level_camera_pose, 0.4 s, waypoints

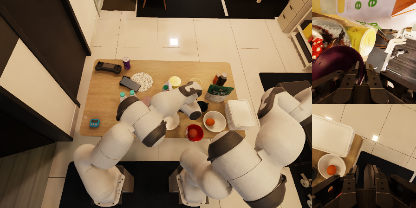R 623 892 340, 1 100 1, 37 0 -93, 26. L 214 1086 673, -7 52 85, -32 -82 48, 9. Camera 1257, 2 89 45, 100 -2 0
R656723335501600501537500407026 L553772418493552585468418548009

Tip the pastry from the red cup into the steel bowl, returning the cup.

R656723335500600501537500407026 L555766421483572568480430569000
